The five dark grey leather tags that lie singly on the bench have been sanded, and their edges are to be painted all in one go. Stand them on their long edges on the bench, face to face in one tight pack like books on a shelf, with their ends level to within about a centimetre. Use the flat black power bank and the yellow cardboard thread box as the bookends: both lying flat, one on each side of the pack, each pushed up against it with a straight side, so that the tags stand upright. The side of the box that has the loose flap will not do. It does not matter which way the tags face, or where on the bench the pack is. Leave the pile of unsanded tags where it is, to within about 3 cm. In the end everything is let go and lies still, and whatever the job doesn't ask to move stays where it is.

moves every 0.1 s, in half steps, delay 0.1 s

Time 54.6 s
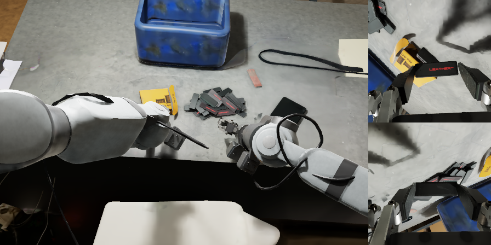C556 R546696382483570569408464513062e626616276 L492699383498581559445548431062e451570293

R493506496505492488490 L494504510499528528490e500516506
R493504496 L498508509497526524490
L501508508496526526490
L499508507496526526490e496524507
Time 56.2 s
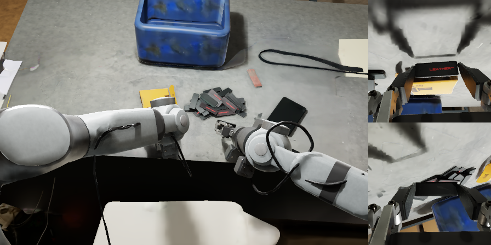C556 R545697382484569570405471508062e625616277 L491708389487581557403501476062e451587298

L495510512e470542503
L495514509
L495508509
L492502509
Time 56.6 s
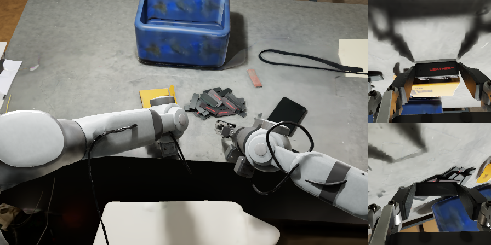C556 R545697382484569570405471508062e625616277 L491709391487581557403501476062e448593298

L495500506500500500514e479528500
L497500503500500500514e473532500
L498506496497496497511
L499504499
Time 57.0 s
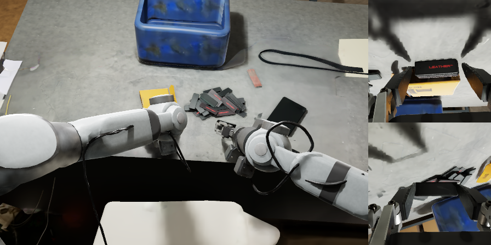C556 R545697382484569570405471508062e625616277 L490709392487581557403501476073e445596298

L496502502
L496502499
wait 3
L500492494
L501484487
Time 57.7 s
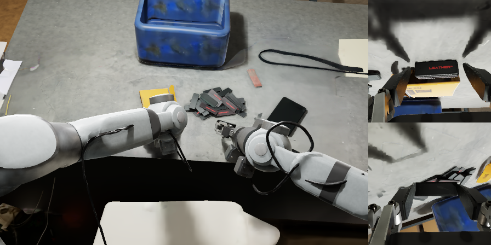C556 R545697382484569570405471508062e625616277 L490709392486581557403501475074e444597298

L495472482503510500500
L489466477506518500500e431482484
R489496501500498497490 L463468470504528501500e402480472
R476494503501494493490 L456474459504534498500
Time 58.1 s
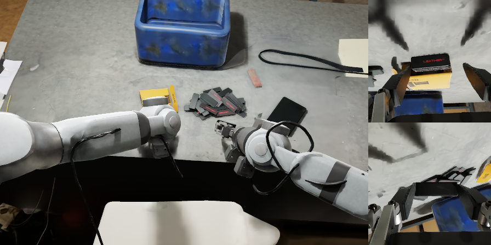C556 R545697382485570570405471508062e625616277 L487704388491580560401501484074e436593296

R480492504501494496490 L467482471503522500500
R471494506502494494490 L461486471501518501500
R455498508502492491490 L457482470503526500500
R444498506502490491490 L433482473504522501500
